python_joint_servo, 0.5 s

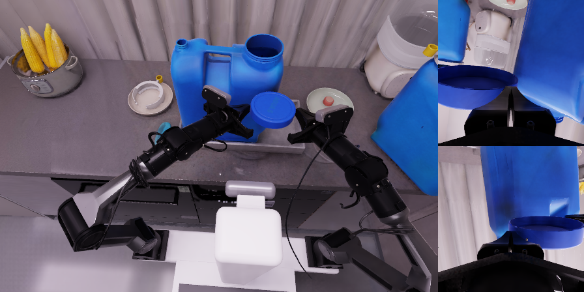R joints 29 51 -58 1 23 7, 270 -148 337, 87 45 -20, -44 89 11, 0. L joints -47 74 -72 0 16 -11, 284 -5 333, 67 -71 -22, 68 71 -19, 0. Camera -155 43 857, 52 3 -85, 4 -100 -1
right.servo_j([0.502, 0.885, -1.014, 0.009, 0.410, 0.117])
right.gripper.move(0.000)
left.servo_j([-0.819, 1.284, -1.251, -0.005, 0.288, -0.196])
left.gripper.move(0.000)

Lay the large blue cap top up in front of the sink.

right.servo_j([0.485, 0.843, -0.543, 0.078, 0.026, 0.069])
left.servo_j([-0.871, 1.362, -0.870, -0.029, -0.145, -0.251])
